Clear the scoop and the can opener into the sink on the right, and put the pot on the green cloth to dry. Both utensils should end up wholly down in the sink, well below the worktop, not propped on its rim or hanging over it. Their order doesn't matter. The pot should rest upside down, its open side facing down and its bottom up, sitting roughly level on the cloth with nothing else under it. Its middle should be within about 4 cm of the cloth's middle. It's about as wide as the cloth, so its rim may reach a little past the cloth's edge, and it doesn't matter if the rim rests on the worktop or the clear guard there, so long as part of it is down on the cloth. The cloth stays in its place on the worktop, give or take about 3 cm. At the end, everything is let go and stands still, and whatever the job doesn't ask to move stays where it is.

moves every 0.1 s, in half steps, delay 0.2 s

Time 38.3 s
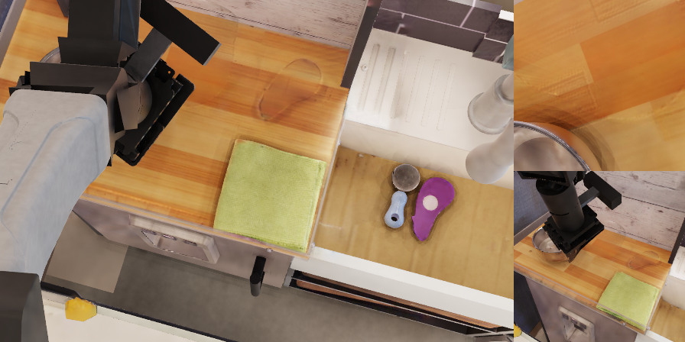C576 R461686307504593537579520442043

hold
R500476500
R500452500
R490418483
R482386473
R477392468506500501500
R478418470
R480454473
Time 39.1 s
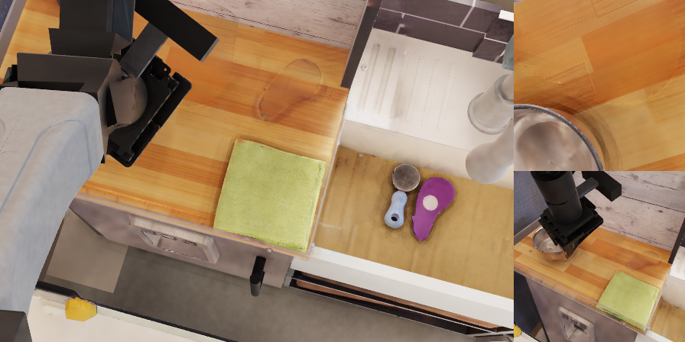C576 R460678305504593536579519442043

R484474474
R485476476
R487470478
R487470478
R487474478
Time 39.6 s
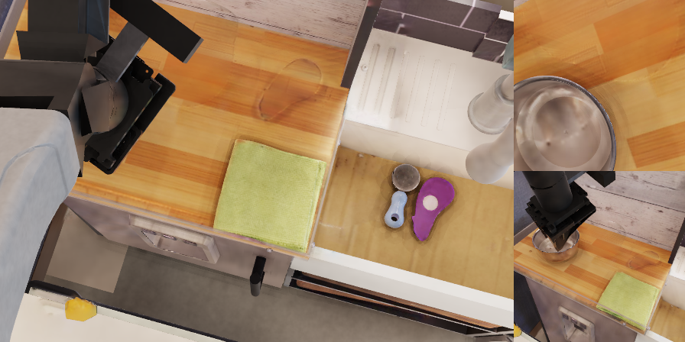C576 R457672301503593536580520443043

R491482479
R493486484
R495486486
R495486488
R494486490
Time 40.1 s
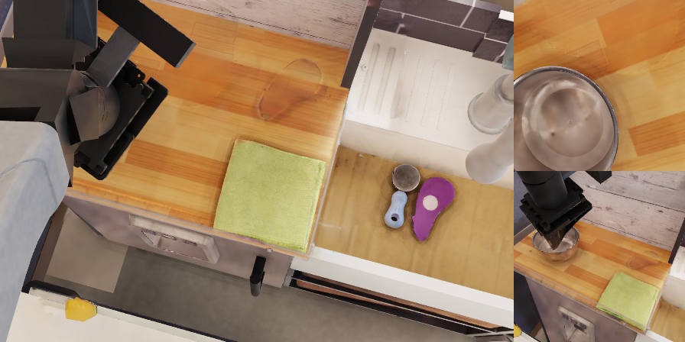C576 R456670300503593537580520443043

R494486490
R496486493
R497492495
hold
hold
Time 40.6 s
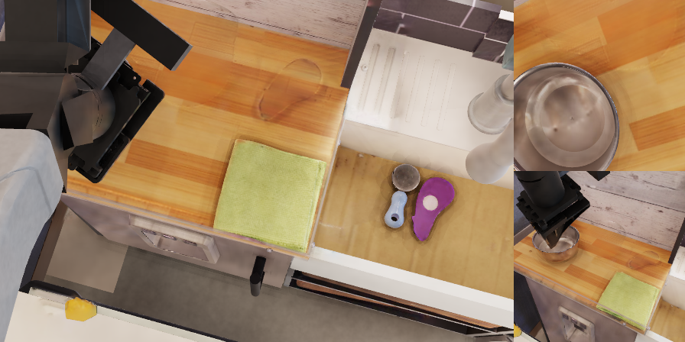C576 R456668299504593538579520442043

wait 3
R509510514
R518518527
R529534544
R536546558
R528530556
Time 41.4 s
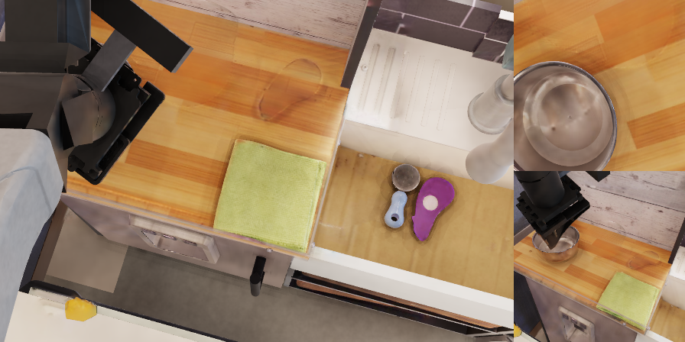C576 R457670299504593535578519441043

R518522554510496500500
R511520550512494501500
R508516543512496501500
R508526535508496502500
R506528526506496501500
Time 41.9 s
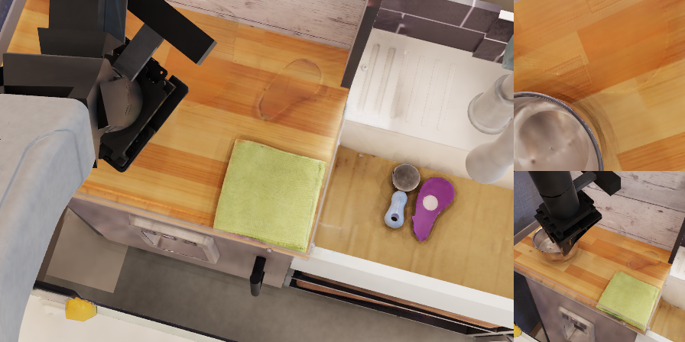C576 R460677303505594534578517440043

R504530519
R503534513
R504532511
R504532511
R504530511
